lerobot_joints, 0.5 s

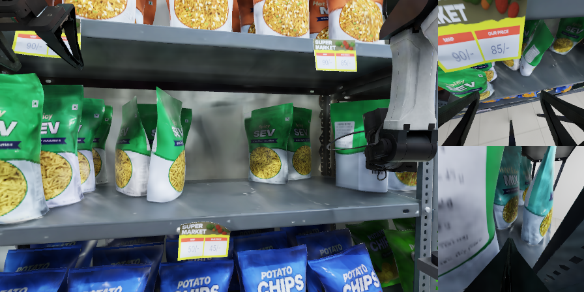R joints -18 111 26 71 40 8, 341 -525 93, 50 -84 -18, -86 -52 2, 0. L joints 3 30 51 -54 11 7, 199 278 277, 83 -15 -54, -18 -98 0, 97. Camera -150 64 156, 99 -16 -3, -16 -99 0
{"right_j1.pos": -18.2, "right_j2.pos": 111.4, "right_j3.pos": 26.4, "right_j4.pos": 71.2, "right_j5.pos": 40.3, "right_j6.pos": 7.6, "right_grip.pos": 0, "left_j1.pos": 2.5, "left_j2.pos": 30.5, "left_j3.pos": 51.1, "left_j4.pos": -54.5, "left_j5.pos": 10.7, "left_j6.pos": 7.3, "left_grip.pos": 99}

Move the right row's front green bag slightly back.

{"right_j1.pos": -19.2, "right_j2.pos": 112.9, "right_j3.pos": 25.6, "right_j4.pos": 76.0, "right_j5.pos": 29.3, "right_j6.pos": 4.7, "right_grip.pos": 0, "left_j1.pos": 2.5, "left_j2.pos": 30.5, "left_j3.pos": 51.1, "left_j4.pos": -54.5, "left_j5.pos": 10.7, "left_j6.pos": 7.3, "left_grip.pos": 100}
